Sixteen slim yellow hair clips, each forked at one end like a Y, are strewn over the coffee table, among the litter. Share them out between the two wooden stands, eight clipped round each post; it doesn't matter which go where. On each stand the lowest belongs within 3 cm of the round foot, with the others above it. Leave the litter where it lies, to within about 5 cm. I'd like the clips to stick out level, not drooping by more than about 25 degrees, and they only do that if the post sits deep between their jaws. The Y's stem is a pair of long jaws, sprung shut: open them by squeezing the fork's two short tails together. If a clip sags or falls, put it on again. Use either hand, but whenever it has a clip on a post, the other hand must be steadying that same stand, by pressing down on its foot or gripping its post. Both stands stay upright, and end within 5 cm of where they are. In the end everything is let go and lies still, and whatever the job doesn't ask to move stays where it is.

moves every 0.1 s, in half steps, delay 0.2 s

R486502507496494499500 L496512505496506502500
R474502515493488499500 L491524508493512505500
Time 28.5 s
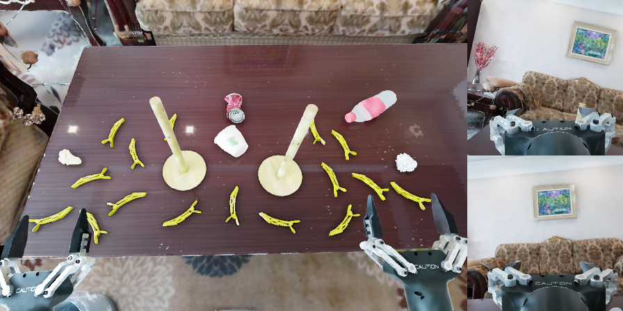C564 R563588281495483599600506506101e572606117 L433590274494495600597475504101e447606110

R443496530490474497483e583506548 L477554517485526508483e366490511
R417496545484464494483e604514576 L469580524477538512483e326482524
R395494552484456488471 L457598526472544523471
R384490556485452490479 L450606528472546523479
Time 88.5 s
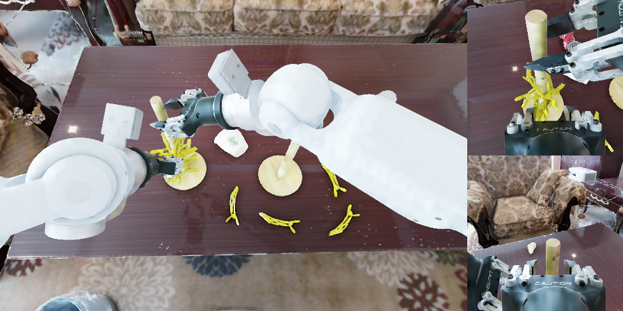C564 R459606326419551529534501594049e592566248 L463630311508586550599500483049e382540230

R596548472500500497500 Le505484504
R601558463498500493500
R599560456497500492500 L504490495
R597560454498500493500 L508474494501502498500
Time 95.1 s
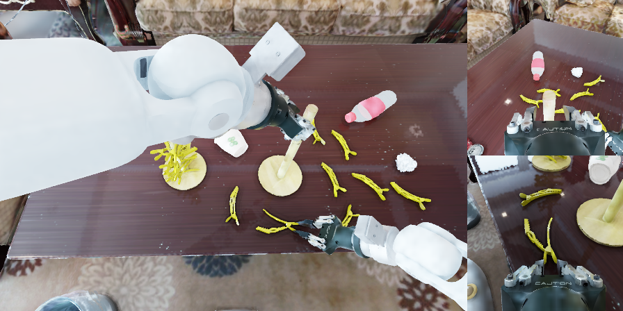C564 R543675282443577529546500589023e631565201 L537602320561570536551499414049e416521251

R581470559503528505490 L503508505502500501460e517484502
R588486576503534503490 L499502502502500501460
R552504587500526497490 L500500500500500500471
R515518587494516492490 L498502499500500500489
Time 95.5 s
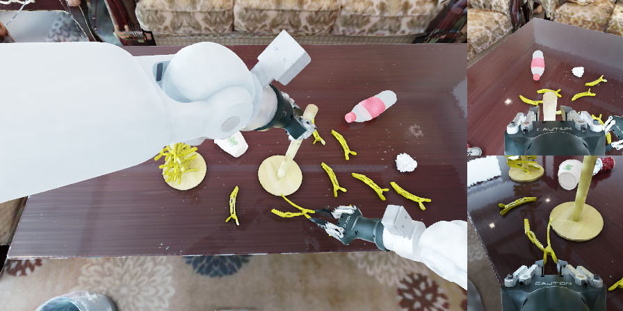C564 R557668293446573542562501578023e633563199 L539605322561570536551500414021e420520252

R481508568495506496490 L498504499500500500489
R481498544e483528523 L498504499500500500489e508488499
R496500517e493518505 L498504499e510486498
R496500505 L498506499
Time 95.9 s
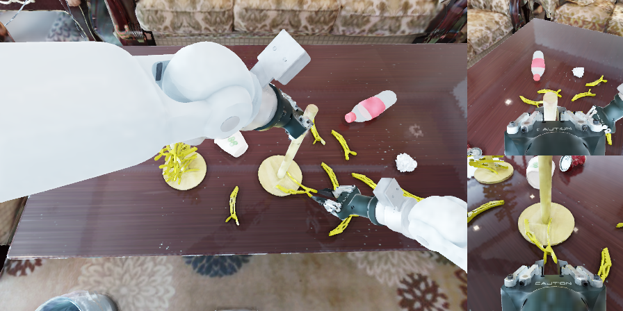C564 R558671306452577543567500574023e630567204 L539605322562570536551499414022e420520252

L498504499
L500504497
L501504498
hold
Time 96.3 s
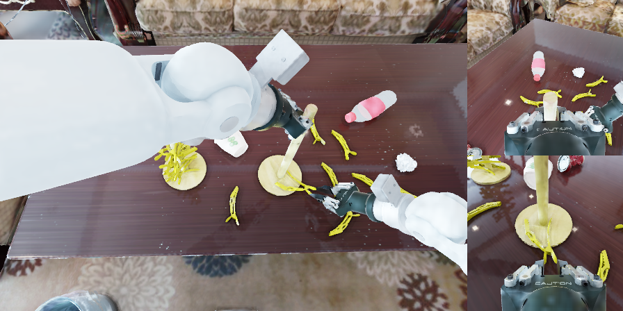C564 R557671306452576543567501574023e629569206 L539605322561570536551500414022e421518252

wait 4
R485500514
R471500528
R459496536
R463496537
R471498528
R477498520
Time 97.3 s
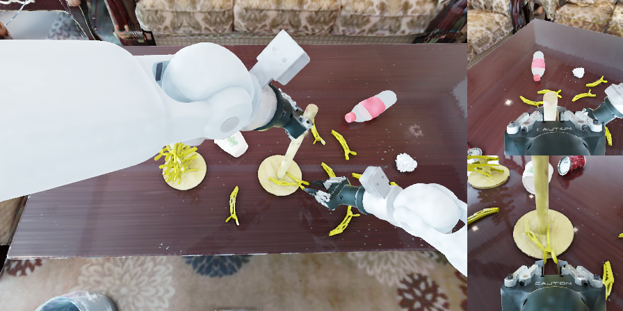C564 R552671311452577543567501574023e627571209 L539605322561570536551500414022e421518252

R489498509500500500528
R493498505500500500528
R498488496498502499521
R499476489498504499506
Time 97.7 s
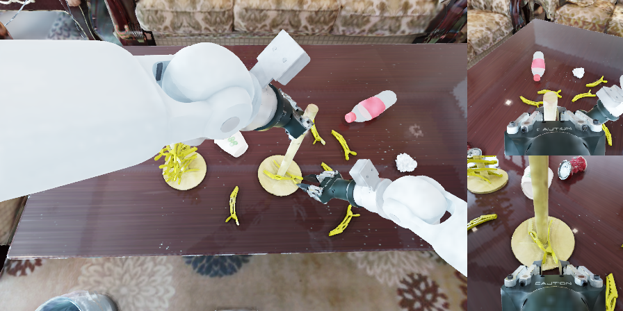C564 R549671315452577543567501574036e625572212 L539605322561570536551500414022e421518252

R480458475495516493500
R460452460489526488500
R412456446488532492500
R399470442488540492500
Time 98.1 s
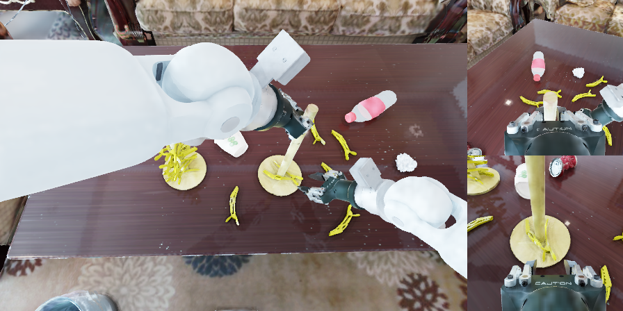C564 R549667312461581544575500566050e625572211 L539605322561570536551500414022e421518252

R385490435489544498500e453554542
R388496438493548499500e436560553
R393508434494550498500
R387512432496550502500
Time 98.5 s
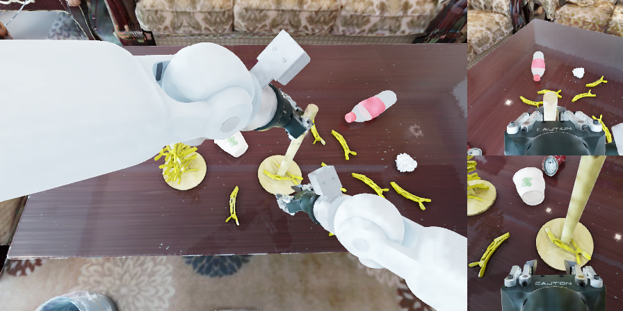C564 R532662302480586548592500539050e619580215 L539605322561570536551500414022e421518252

R391518430497548503500
R404518436499548502500
R413520441499542502500e391524565
R428522449499540502500e399404645
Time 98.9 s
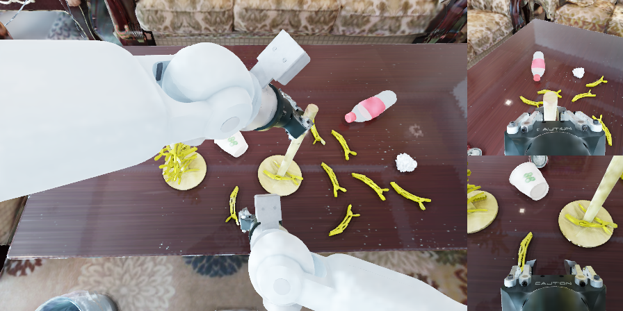C564 R512664290500586551600500501050e599595226 L539605322561570536551500414022e421518252

R462514480501526498500
R485508508505514494500e443428575
R499512502501506496500e473468532
hold
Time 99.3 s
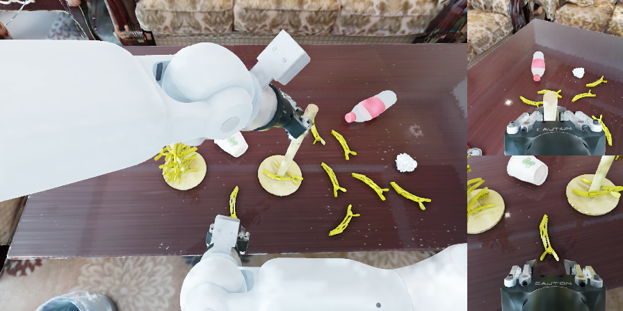C564 R499668281510587548597502477050e581589243 L539605322561570536551500414022e421518252

R504500501
L498504499
hold
hold
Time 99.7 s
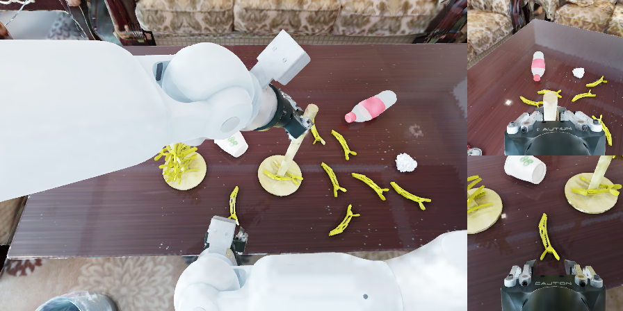C564 R498669281512587549597500476050e578586246 L539605322561570536551500414022e421518252

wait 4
R500512506
R501526511
R504534514e489490509
R505534512e485484514
R504520514
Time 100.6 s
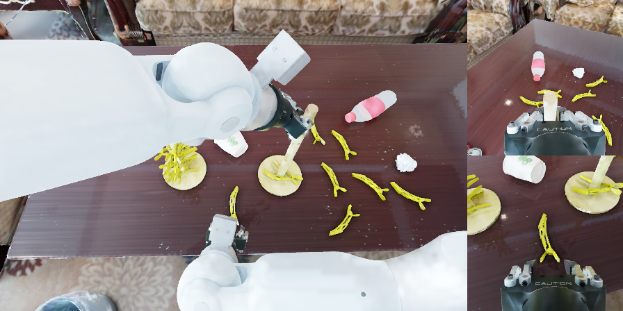C564 R499673282511587548597501475050e578586247 L539605322561570536551500414022e421518252

R504514511
R499508504500502500464
R498504499498502499464e486478517
R500490497498502499474e489466522
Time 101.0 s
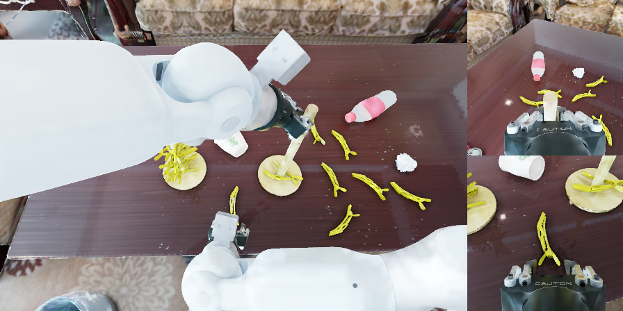C564 R500676285512586549597501475045e577584248 L539605322561570536551500414022e421518252

R506476505501500498491
R532464506503508500491
R560456507504516498491
R585454518506522500490e548450502
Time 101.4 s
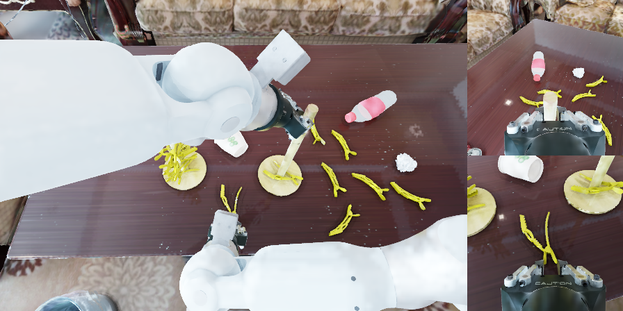C564 R502673285514586548596500472024e578578250 L539605322561570536551500414022e421518252

R597458525506526500490e556446496
R594474541501520498490
R573492547495512503490
R547498543495508503490
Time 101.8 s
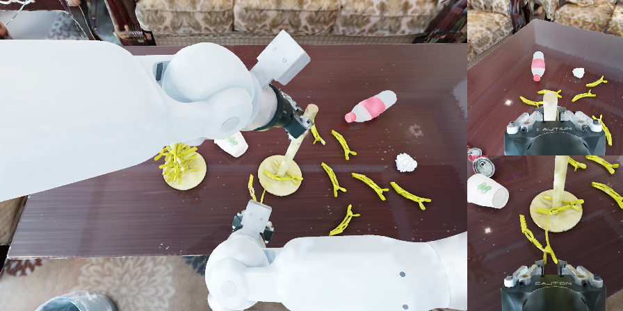C564 R519665289522585548591500458024e586571250 L539605322561570536551500414022e421518252

R527500536e509472505
R504500517e495476509
R503496508
R499500502
